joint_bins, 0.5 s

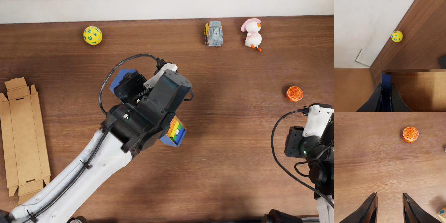R joints -18 48 44 -45 -6 -8, 243 -314 189, 63 -10 -77, -16 -99 0, 29. L joints -43 85 79 -45 -53 26, 355 107 297, 81 33 -48, -30 -48 -83, 8. Camera 33 30 896, 37 -1 -93, -3 -100 0

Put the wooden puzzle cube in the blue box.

128 129 129 127 128 129 77 81 158 146 98 120 79 0
